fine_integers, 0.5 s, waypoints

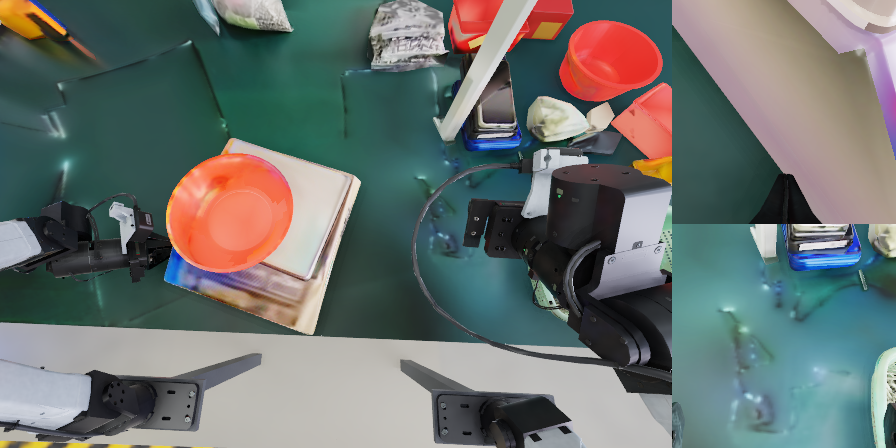R 310 -275 206, 68 -9 -73, -5 -100 8, 98. L 284 295 19, 30 -80 -53, -82 -50 29, 0. Camera 141 -40 617, 32 3 -95, 4 -100 -2
31005,-27546,20588,28372,-246,11202,9764,28400,29452,1925,20594,-9566,9024,0

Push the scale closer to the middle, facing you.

31008,-27554,20597,28373,-224,11211,9800,27481,26119,3515,18722,-10146,9740,0
